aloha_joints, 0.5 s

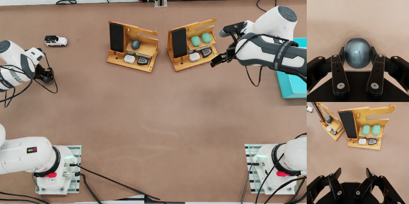R joints 3 -13 25 -145 31 142 -19, 416 -258 217, 8 32 -95, 41 -87 -26, 88. L joints 10 18 6 -145 -10 167 15, 454 660 16, 6 1 -100, 16 -99 0, 51. Camera -48 26 1045, 32 2 -95, -1 -100 -3
[0.177, 0.323, 0.101, -2.526, -0.180, 2.909, 0.269, 0.57, 0.046, -0.222, 0.442, -2.527, 0.538, 2.479, -0.340, 1.00]

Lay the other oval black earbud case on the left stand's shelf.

[0.037, 0.120, 0.147, -2.572, -0.064, 2.760, 0.105, 0.12, 0.046, -0.222, 0.442, -2.527, 0.538, 2.479, -0.340, 1.00]
